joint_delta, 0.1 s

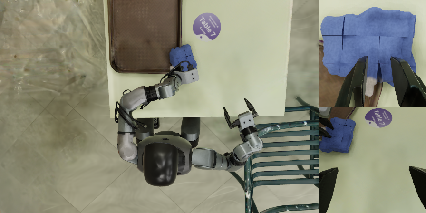R joints 10 -36 -67 -49 16 74 84, 173 -272 195, 73 36 -58, 39 -92 -7, 82. L joints -92 17 -73 16 -71 70 2, 287 -63 64, 21 -29 -93, -96 -26 -13, 27. Camera 439 -4 1361, -23 3 -97, 2 -100 -3

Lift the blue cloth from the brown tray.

L502494493510509491493523
